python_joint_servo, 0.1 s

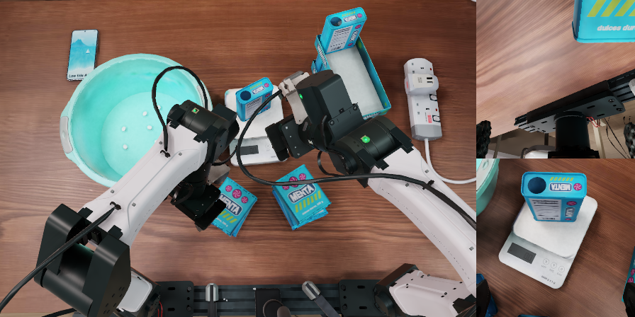R joints 33 81 67 -39 1 2, 320 -49 198, 50 31 -81, 51 -86 -1, 88. L joints -32 94 70 -90 -3 6, 164 160 137, -33 24 -92, -62 -79 2, 88. Camera 25 43 903, 30 1 -95, -1 -100 -2
right.servo_j([0.581, 1.422, 1.172, -0.686, 0.014, 0.030])
right.gripper.move(0.088)
left.servo_j([-0.561, 1.645, 1.216, -1.566, -0.047, 0.108])
left.gripper.move(0.088)

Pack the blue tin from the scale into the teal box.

right.servo_j([0.587, 1.567, 1.322, -0.704, 0.035, 0.054])
left.servo_j([-0.563, 1.611, 1.183, -1.579, -0.050, 0.075])
